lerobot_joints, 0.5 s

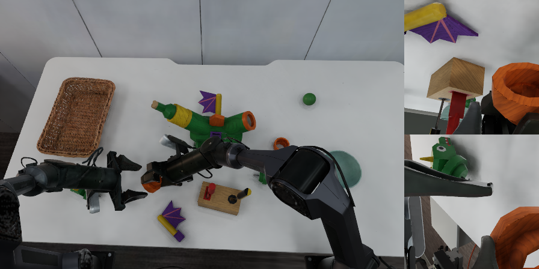R joints 48 128 -76 85 38 -32, 230 161 86, -16 80 -58, 7 -57 -82, 58. L joints 14 93 -26 -65 51 -44, 220 196 110, 14 -69 -71, 94 31 -12, 80. Camera -3 -1 855, 44 3 -90, 1 -100 -3
{"right_j1.pos": 48.0, "right_j2.pos": 128.5, "right_j3.pos": -75.8, "right_j4.pos": 85.0, "right_j5.pos": 38.4, "right_j6.pos": -32.0, "right_grip.pos": 58, "left_j1.pos": 13.5, "left_j2.pos": 93.4, "left_j3.pos": -26.2, "left_j4.pos": -65.5, "left_j5.pos": 51.4, "left_j6.pos": -43.9, "left_grip.pos": 80}

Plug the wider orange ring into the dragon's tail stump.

{"right_j1.pos": 48.0, "right_j2.pos": 128.1, "right_j3.pos": -75.6, "right_j4.pos": 85.2, "right_j5.pos": 38.9, "right_j6.pos": -32.4, "right_grip.pos": 16, "left_j1.pos": 13.5, "left_j2.pos": 93.4, "left_j3.pos": -26.2, "left_j4.pos": -65.5, "left_j5.pos": 51.5, "left_j6.pos": -43.9, "left_grip.pos": 80}
